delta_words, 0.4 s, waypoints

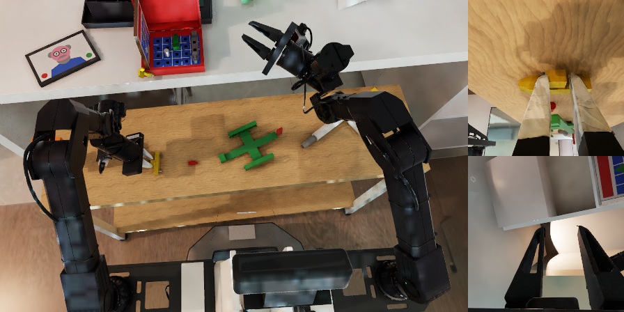R 39 546 513, -85 -25 47, -39 89 -24, 31. L -239 875 339, 39 92 2, -4 0 100, 18. Camera 705, 0 93 38, 100 0 0

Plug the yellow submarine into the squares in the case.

R right 0 tipaway 0 open 1 L left 7 up 88 away 24 tipaway 14 cw 17 tipleft 16 close 18
